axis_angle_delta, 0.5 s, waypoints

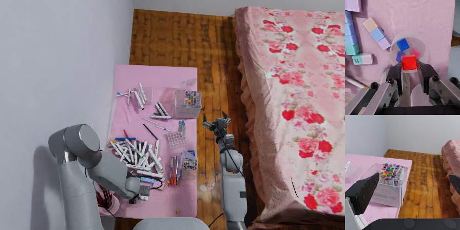R 663 -217 283, 96 14 -26, 15 -99 1, 100. L 260 198 69, 0 8 -100, -99 12 1, 20. Camera 77 -4 1336, 47 0 -88, 1 -100 0

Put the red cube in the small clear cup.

left position: -0.2 -0.1 -1.6; rotation: -0.07 0.60 -0.80 0.1; gripper: 1.3
